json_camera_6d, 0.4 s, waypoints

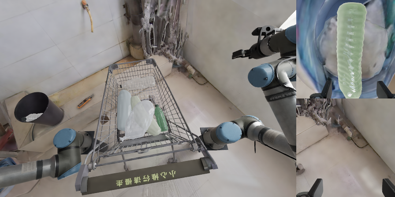R 519 -231 752, 2 -6 100, 100 0 -2, 87. L -1125 592 955, 2 15 99, -83 -55 10, 69. Camera 1429, -2 -44 -90
{"right": {"position": [0.519, -0.231, 0.752], "rotation": [-0.006, -0.998, -0.058, 1.000, -0.005, -0.018], "gripper": 0.087}, "left": {"position": [-1.125, 0.592, 0.955], "rotation": [-0.564, 0.819, -0.107, -0.826, -0.555, 0.102], "gripper": 0.069}}

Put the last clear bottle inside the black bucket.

{"right": {"position": [0.519, -0.231, 0.752], "rotation": [-0.006, -0.998, -0.058, 1.000, -0.005, -0.018], "gripper": 0.087}, "left": {"position": [-1.125, 0.584, 0.935], "rotation": [-0.563, 0.820, -0.105, -0.826, -0.554, 0.103], "gripper": 0.055}}
